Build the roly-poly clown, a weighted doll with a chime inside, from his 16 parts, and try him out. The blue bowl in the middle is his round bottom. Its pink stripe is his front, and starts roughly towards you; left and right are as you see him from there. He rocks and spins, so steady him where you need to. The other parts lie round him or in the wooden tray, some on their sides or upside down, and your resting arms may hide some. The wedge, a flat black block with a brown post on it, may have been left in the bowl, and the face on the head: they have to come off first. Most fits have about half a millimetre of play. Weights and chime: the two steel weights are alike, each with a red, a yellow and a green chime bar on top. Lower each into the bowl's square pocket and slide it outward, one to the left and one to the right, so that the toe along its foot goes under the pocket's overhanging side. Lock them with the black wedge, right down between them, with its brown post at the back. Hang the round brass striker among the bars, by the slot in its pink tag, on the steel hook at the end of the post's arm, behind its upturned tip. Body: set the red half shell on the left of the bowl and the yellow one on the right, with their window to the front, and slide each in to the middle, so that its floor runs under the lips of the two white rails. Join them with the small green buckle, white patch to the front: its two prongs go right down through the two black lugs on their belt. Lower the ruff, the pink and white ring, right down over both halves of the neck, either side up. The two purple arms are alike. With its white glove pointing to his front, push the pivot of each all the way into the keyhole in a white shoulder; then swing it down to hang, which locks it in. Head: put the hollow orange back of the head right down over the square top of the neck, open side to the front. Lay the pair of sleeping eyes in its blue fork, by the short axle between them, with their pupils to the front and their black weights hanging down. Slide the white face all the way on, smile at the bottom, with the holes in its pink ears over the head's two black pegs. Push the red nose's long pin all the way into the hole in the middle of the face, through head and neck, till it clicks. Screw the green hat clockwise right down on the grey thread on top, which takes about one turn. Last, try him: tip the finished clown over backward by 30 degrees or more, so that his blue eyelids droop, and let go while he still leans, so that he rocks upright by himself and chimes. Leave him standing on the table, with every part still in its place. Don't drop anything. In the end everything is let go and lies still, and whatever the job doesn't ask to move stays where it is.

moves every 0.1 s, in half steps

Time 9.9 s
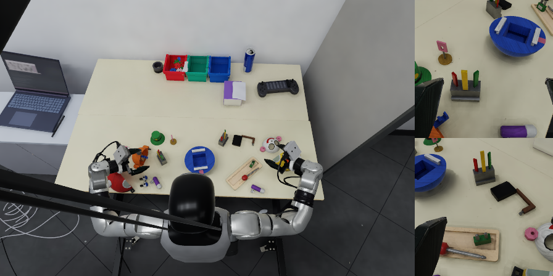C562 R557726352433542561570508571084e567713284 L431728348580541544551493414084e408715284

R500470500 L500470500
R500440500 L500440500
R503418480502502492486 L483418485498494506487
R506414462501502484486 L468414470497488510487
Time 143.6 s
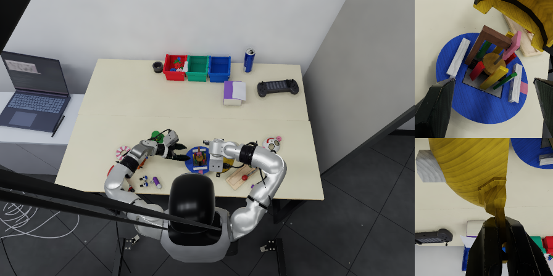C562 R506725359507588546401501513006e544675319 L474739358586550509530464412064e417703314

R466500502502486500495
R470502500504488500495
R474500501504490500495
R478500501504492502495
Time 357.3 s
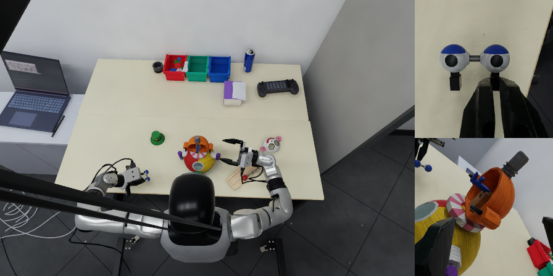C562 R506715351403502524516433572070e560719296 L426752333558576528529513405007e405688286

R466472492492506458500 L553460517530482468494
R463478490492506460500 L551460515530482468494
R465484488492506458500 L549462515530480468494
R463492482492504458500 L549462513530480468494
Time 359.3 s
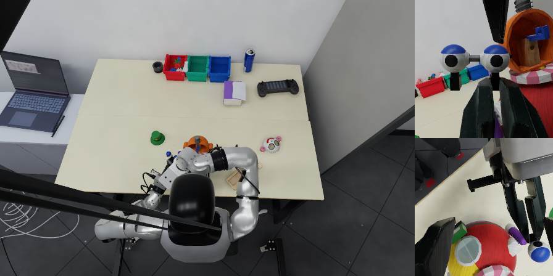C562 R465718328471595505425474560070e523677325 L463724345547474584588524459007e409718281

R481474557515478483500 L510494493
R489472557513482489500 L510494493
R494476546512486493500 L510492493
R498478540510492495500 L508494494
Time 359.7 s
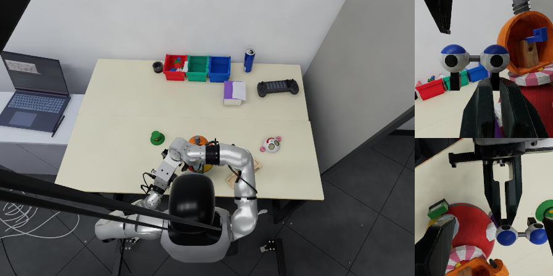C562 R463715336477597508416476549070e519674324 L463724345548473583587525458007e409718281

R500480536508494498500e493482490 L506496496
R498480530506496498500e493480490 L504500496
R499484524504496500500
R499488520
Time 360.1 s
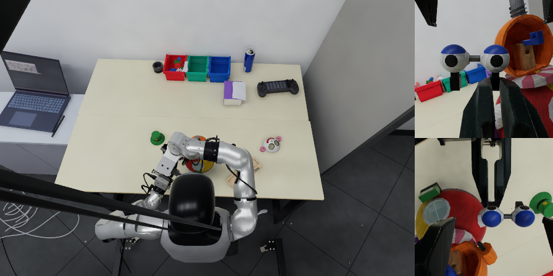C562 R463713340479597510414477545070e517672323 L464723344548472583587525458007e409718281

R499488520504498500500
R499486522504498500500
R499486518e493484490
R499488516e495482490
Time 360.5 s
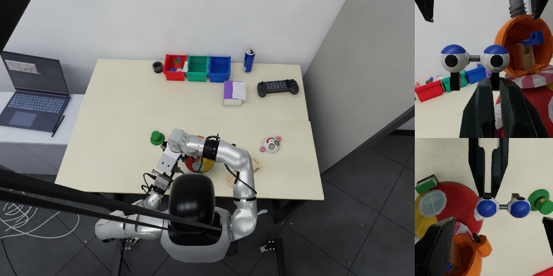C562 R464711343480597511412477542070e517671322 L464724344548472583587525458007e409718281

R498492508
R498496506
R498494506
R498492506
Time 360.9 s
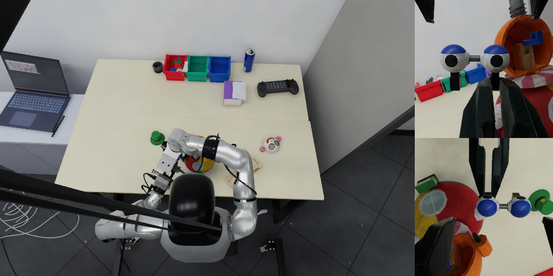C562 R464712343480597511412477542070e517670322 L464723344548472583587525458007e409718281

R498492506
R498492506
R498494504
hold
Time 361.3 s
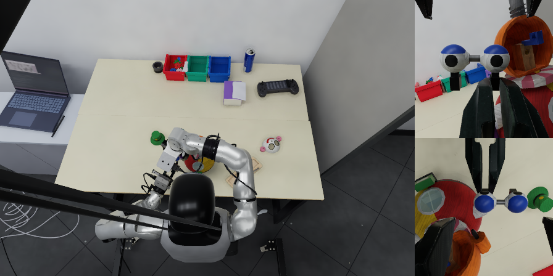C562 R464711344479597512413476543070e517670322 L464723344548472583587525458007e409718281

hold
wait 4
R496514502
R492526504502502500500
R490532509
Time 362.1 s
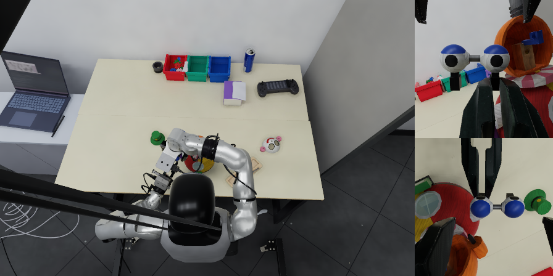C562 R462712344478597511413475543070e516670322 L464724344548472583587525458007e409718281

R494528508
R496524508
R499522510
R500522508
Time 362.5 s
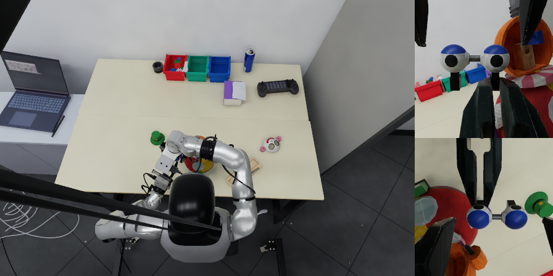C562 R461716344478597511413475543070e515672323 L464724344548472583587525458007e409718281

R500522508
R498522508
R500520504e496500498
R500512506e498496498
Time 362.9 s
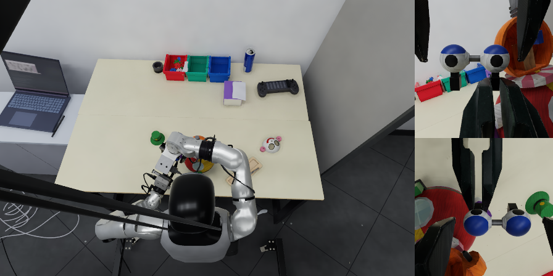C562 R461718345478597513413475543070e514673323 L464724344548472583587525458007e409718281

R504508502
R502506500
R502504500
hold
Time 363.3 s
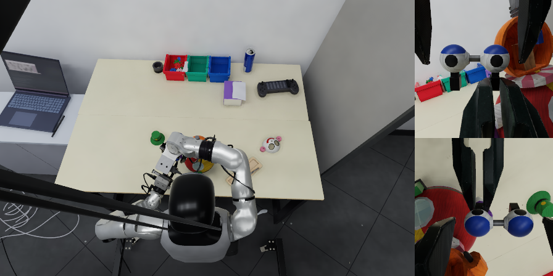C562 R461719345479597513413475543070e514673323 L464724344548472583587525458007e409718281

R502504502
hold
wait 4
R498502500
hold
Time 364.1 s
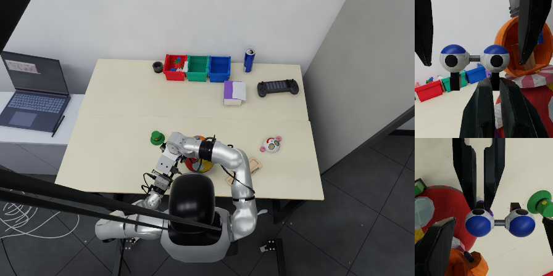C562 R461719345479597513413475543070e514673323 L464724344548472583587525458007e409718281

hold
R500502502500500500460
R500502502500500500460
R500502500500500500460
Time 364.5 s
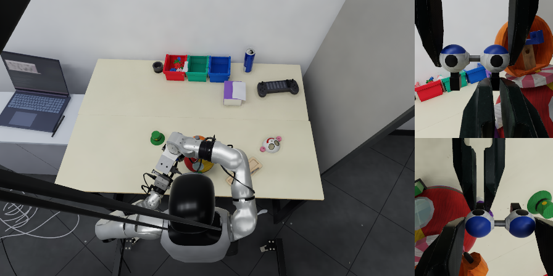C562 R461719345479597513413476544053e514673323 L464724344548472583587525458007e409718281

R500500500500500500460
R500500500500500500460
R500500500500500500460
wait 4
L500498500500500498514
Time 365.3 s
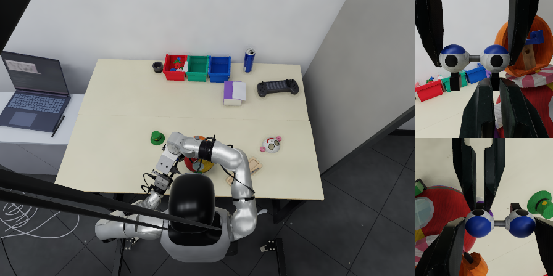C562 R461719345479597513413475544053e514673323 L464724344548472583587525458008e409718281

L500498500500500500512
L500500500500500500508
hold
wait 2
L491506488
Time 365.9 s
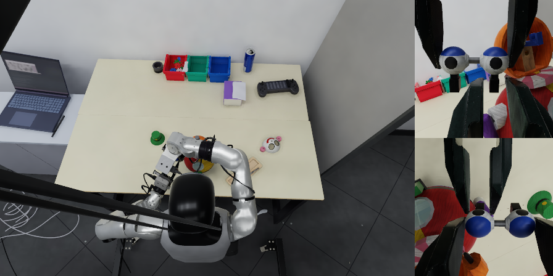C562 R461719345479597513413475544053e514673323 L464724344548472583587524458018e409718281

L485510477
L482508471
L489500483
L491500486
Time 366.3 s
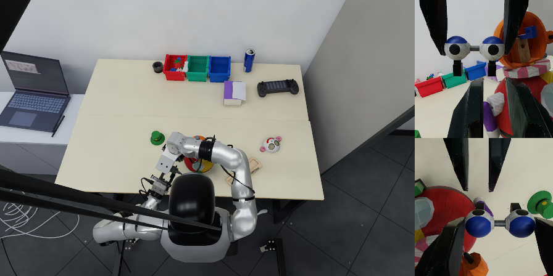C562 R461719345479597513413475544053e514673323 L461725340548473583587524457018e409717278

L489502487
L489504485
L489502485
L491502486
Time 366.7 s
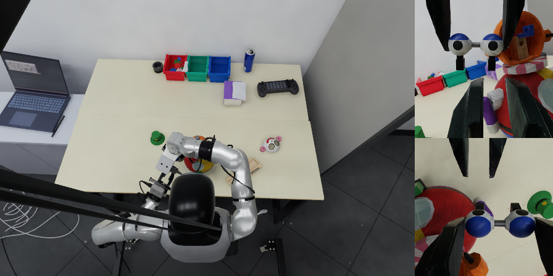C562 R461719345479597513413475544053e514673323 L460726337548472583587524457018e408716277

L489502487
L491502488
L494502492
hold
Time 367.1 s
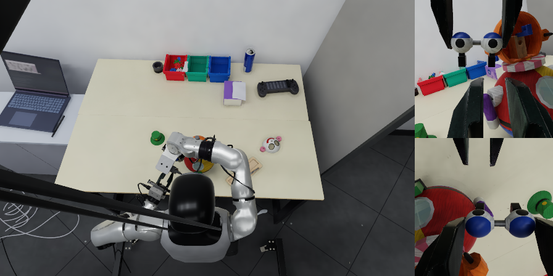C562 R461719345479597513413475544053e514673323 L459726336548472583587524457018e408715276

hold
hold
R514476495508494494490 L510494503496508494540
R530450490513488485490 L523488509493516490540
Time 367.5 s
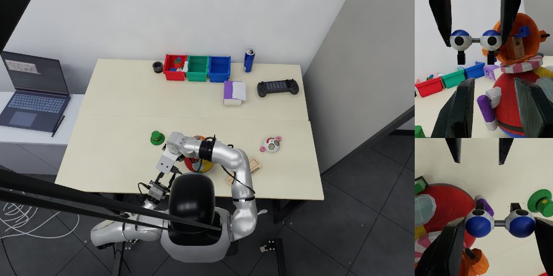C562 R462717345481597515412477542053e515671322 L460726336551472581586524455042e408715276

R548442491519482479490 L531484514489522485532
R560448495521480479490 L535484514487524483513
R550464497517484481490 L527488513489520485505
R556472499517484479490 L527490513489520485500
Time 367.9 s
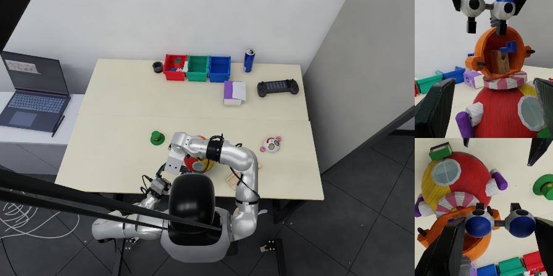C562 R471708344490597524406483530053e521664318 L466723338559471575581514442064e408715281

R564476503519482477490 L529488514487522483500
R558480507517486481490e535470474 L525492513489518487500
R550502507517482479490e525476477 L523494513489518487500
R547518511515484479490 L525492511491518486500
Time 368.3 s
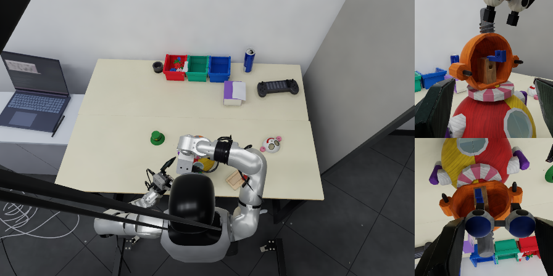C562 R481705345498594534402491519053e526660315 L470721340566470569574505432065e409716285

R543524510511486481490 L519494511493514488500
R523524513509490487490 L510498507494506494500
R509526512508494492490 L502500504
R503528512506496494490e490498501
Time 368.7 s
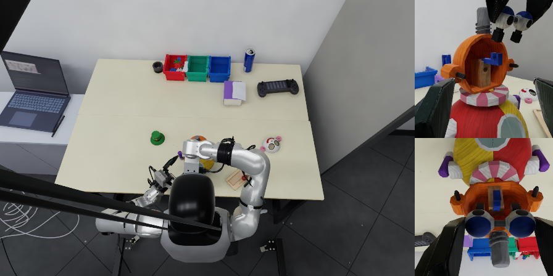C562 R484709346502592538401497512053e528660315 L472721341567470568571500430065e409717287

R503526512506498494490e488498499
R503522512504498496490
R503520510504498496490
R503518510
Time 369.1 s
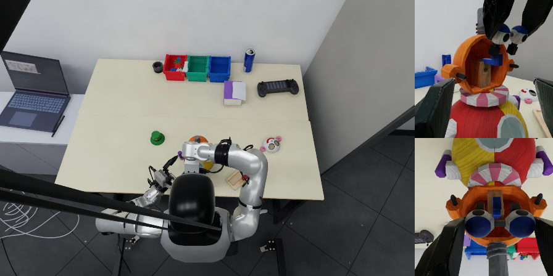C562 R484712347503591541400500510053e526660315 L472721341567470568571500430065e409717287

R503518510504500496490
R504514508
R504510506
R504506506
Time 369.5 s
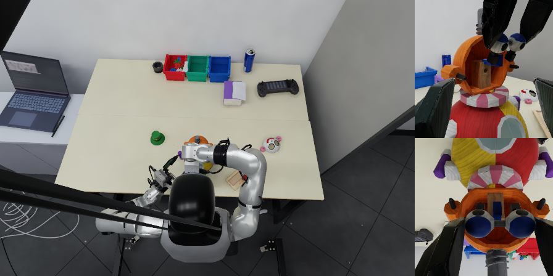C562 R484714348504591542400501509053e526660315 L472721342567470568571500430065e409717287

R504504506
R504504506
R502504504
R502502504
hold
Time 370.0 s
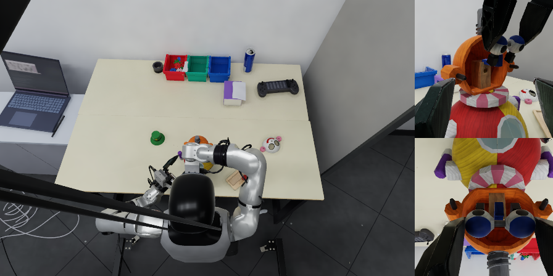C562 R485715348505591542400501509053e525661315 L472721342567470568571500429065e409717287

hold
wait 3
R500502504
R501506510500498500490
R499506512
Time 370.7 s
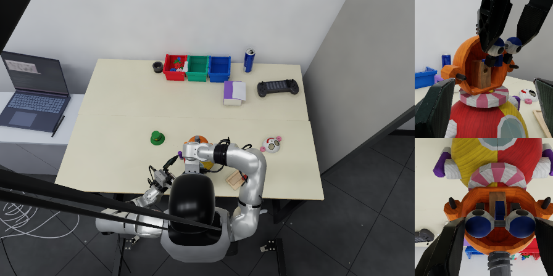C562 R485715350505591542400501510053e526661316 L472721342567470568571500429065e409717287

R499506512
R499506514500498502490
R499506514
R500504508
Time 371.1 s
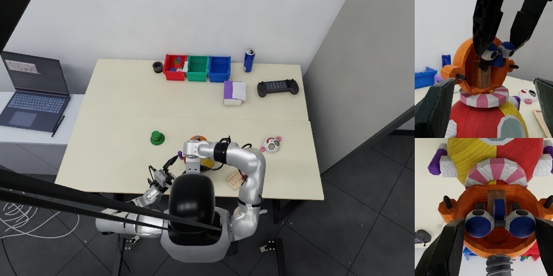C562 R485716352504591542400500509053e525662317 L472721342567470568571500429065e409717287

hold
hold
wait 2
R500500498502498500490
hold
